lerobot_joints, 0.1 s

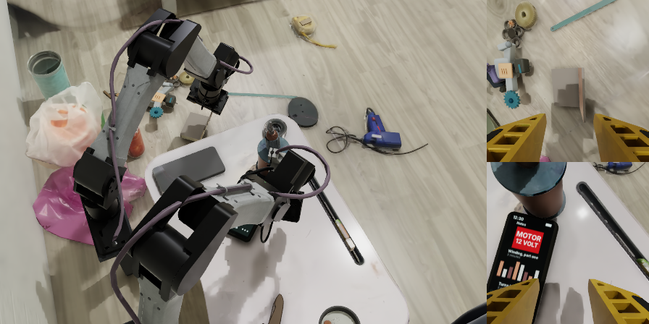R joints 28 107 57 -12 -11 -23, 346 52 340, 31 40 -86, 81 -58 2, 46. L joints 37 150 84 -10 -17 -5, 339 498 154, 2 39 -92, 70 -66 -27, 45. Camera 73 -411 1346, 20 49 -85, 92 -38 0
{"right_j1.pos": 28.4, "right_j2.pos": 107.2, "right_j3.pos": 57.2, "right_j4.pos": -12.3, "right_j5.pos": -11.2, "right_j6.pos": -23.3, "right_grip.pos": 49, "left_j1.pos": 37.1, "left_j2.pos": 149.9, "left_j3.pos": 84.4, "left_j4.pos": -9.5, "left_j5.pos": -17.0, "left_j6.pos": -4.9, "left_grip.pos": 48}

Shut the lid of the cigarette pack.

{"right_j1.pos": 31.1, "right_j2.pos": 105.9, "right_j3.pos": 57.2, "right_j4.pos": -13.4, "right_j5.pos": -8.3, "right_j6.pos": -18.6, "right_grip.pos": 91, "left_j1.pos": 36.8, "left_j2.pos": 152.5, "left_j3.pos": 85.8, "left_j4.pos": -8.7, "left_j5.pos": -17.2, "left_j6.pos": -5.8, "left_grip.pos": 47}
